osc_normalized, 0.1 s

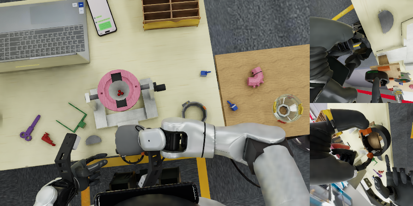R 232 9 119, 13 -1 -99, 28 96 3, 70, tips 75 72 134, 79 152 144, 46 91 76, 21 106 83, 1 113 79. L 210 108 85, 10 -99 -8, -25 -10 96, 99, tips 69 -54 120, 64 -175 124, 32 -104 59, 13 -114 66, -8 -116 61. Camera 140 -43 1233, 20 -2 -98, -12 -99 0

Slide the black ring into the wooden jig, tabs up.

[-0.001, -0.001, -0.005, 0.000, 0.000, 0.000, 0.45, 0.000, 0.000, 0.000, 0.000, 0.000, 0.000, 0.000, 0.000, 0.000, 0.000, 0.000, 0.000, 0.000, 0.000, 0.000, 0.000, 0.000, 0.000, 0.000, 0.000, 0.000, -0.86, 0.000, 0.000, 0.000, 0.000, 0.000, 0.000, 0.000, 0.000, 0.000, 0.000, 0.000, 0.000, 0.000, 0.000, 0.000]
